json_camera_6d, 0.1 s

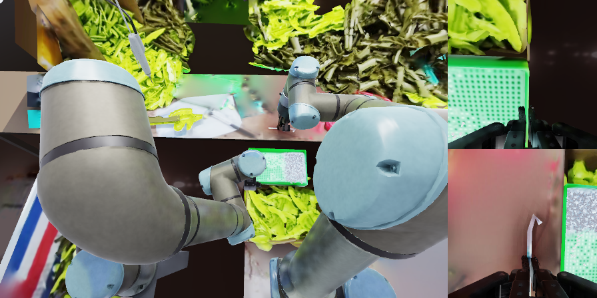R 231 -90 853, 2 44 90, -4 90 -44, 5. L 105 70 872, 9 10 99, -100 -1 9, 5. Camera 763, -3 -44 -90
{"right": {"position": [0.231, -0.090, 0.853], "rotation": [0.999, 0.028, -0.040, -0.043, 0.899, -0.436], "gripper": 0.005}, "left": {"position": [0.105, 0.070, 0.872], "rotation": [-0.021, 0.995, -0.102, -0.996, -0.012, 0.087], "gripper": 0.005}}

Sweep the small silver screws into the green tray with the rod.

{"right": {"position": [0.231, -0.096, 0.867], "rotation": [0.999, 0.028, -0.039, -0.042, 0.899, -0.437], "gripper": 0.000}, "left": {"position": [0.104, 0.068, 0.856], "rotation": [-0.020, 0.995, -0.099, -0.996, -0.011, 0.088], "gripper": 0.000}}
